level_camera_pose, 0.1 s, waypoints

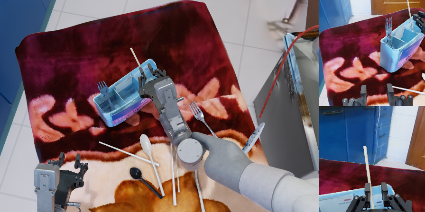R -33 959 454, -42 8 90, 90 -8 43, 17. L -210 923 206, 8 43 90, 100 0 -8, 31. Camera 1097, 0 94 35, 100 0 0
R492740363458508590590492543017 L447731301508543590600500492031

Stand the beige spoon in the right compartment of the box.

R492740363458509590590492543018 L447731301508542590600500491032
